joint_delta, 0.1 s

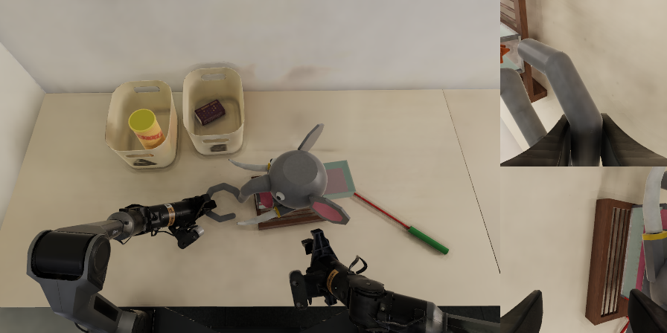R joints 74 56 -31 -34 45 -15, 146 -119 156, 48 26 -83, 82 20 54, 60. L joints -7 103 -32 77 -39 70, 298 133 56, 38 -64 -67, -19 65 -74, 19. Camera 21 8 915, 42 1 -91, 0 -100 -1

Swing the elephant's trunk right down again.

L487523488512501479495
